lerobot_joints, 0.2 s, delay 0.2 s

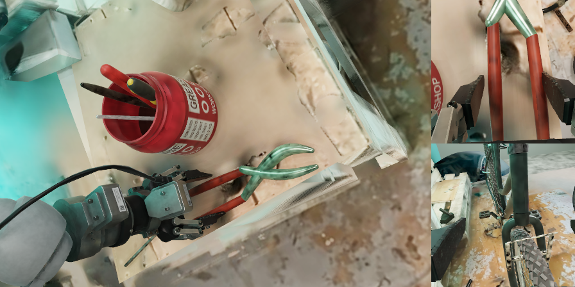R joints -100 62 72 132 41 -32 -25, 423 -333 230, 92 26 -28, 26 -97 -3, 100. L joints 143 12 -86 -98 -39 25 46, 418 349 18, 14 -28 -95, -92 -40 -2, 56. Camera 457 -8 689, 5 47 -88, 1 -88 -47
{"right_j1.pos": -99.8, "right_j2.pos": 62.1, "right_j3.pos": 71.8, "right_j4.pos": 132.1, "right_j5.pos": 41.4, "right_j6.pos": -31.7, "right_j7.pos": -25.1, "right_grip.pos": 100, "left_j1.pos": 142.6, "left_j2.pos": 12.3, "left_j3.pos": -85.8, "left_j4.pos": -98.4, "left_j5.pos": -39.1, "left_j6.pos": 25.4, "left_j7.pos": 45.8, "left_grip.pos": 56}

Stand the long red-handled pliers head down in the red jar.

{"right_j1.pos": -99.8, "right_j2.pos": 62.1, "right_j3.pos": 71.8, "right_j4.pos": 132.1, "right_j5.pos": 41.4, "right_j6.pos": -31.7, "right_j7.pos": -25.1, "right_grip.pos": 100, "left_j1.pos": 131.2, "left_j2.pos": 9.0, "left_j3.pos": -88.5, "left_j4.pos": -109.2, "left_j5.pos": -22.0, "left_j6.pos": 32.3, "left_j7.pos": 56.4, "left_grip.pos": 15}
